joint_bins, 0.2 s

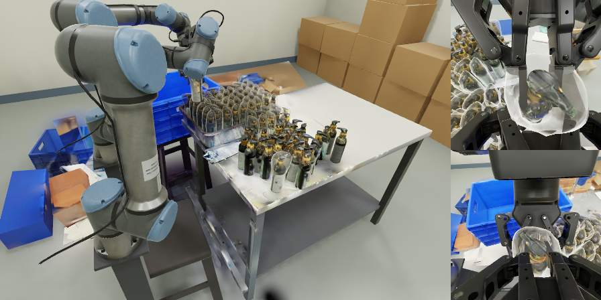R joints -40 -96 -101 -33 117 -29, 428 241 360, 3 73 -69, 100 -3 0, 24. L joints -52 -87 -100 -115 57 139, 429 238 304, -3 -70 -71, -100 4 0, 62. Camera 122 -864 761, 30 74 -59, 93 -38 0

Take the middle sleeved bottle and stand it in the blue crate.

128 128 128 128 128 128 0 128 128 128 128 128 128 59
